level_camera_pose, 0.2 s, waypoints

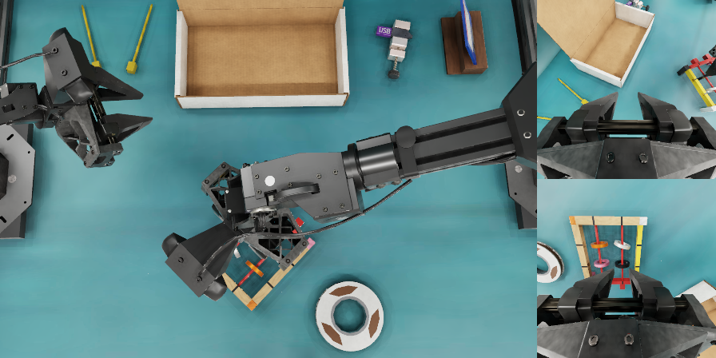R -24 695 80, -7 100 -7, -72 0 70, 26. L -189 662 246, 70 65 30, 42 -4 -91, 36. Camera 766, 0 98 21, 100 0 0
R494674270493600493428500570026 L453666312570565530542496409036

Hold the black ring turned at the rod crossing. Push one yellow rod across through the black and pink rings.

R494673270493599493428500570026 L450667317564565541559492420036
